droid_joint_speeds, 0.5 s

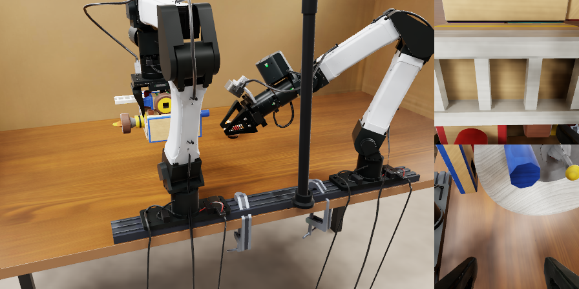R joints 58 73 36 5 -19 -12, 143 97 159, 13 85 -51, 99 -15 -1, 49. L joints 8 71 74 -89 1 7, 186 269 212, 6 -2 -100, -3 -100 2, 63. Camera -722 420 517, 87 -30 -40, -33 -95 -1

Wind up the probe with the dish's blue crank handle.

[-0.19, -0.04, 0.39, -0.67, 0.30, -0.52, 0.48, -0.04, 0.00, 0.39, -0.06, -0.09, -0.60, 0.76]
